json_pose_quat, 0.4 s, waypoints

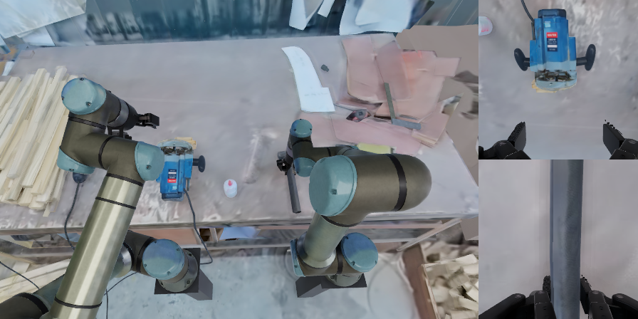R 396 -168 26, 0 0 -100, -2 100 0, 35. L 366 366 422, 47 -1 -88, 1 100 0, 88. Camera -188 49 1080, 53 1 -85, -3 -100 -3
{"right": {"position": [0.396, -0.168, 0.026], "rotation": [0.001, 0.011, -1.000, -0.002], "gripper": 0.035}, "left": {"position": [0.366, 0.366, 0.422], "rotation": [0.244, 0.007, 0.970, -0.003], "gripper": 0.088}}

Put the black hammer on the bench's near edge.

{"right": {"position": [0.396, -0.168, 0.024], "rotation": [0.000, 0.011, -1.000, -0.002], "gripper": 0.060}}
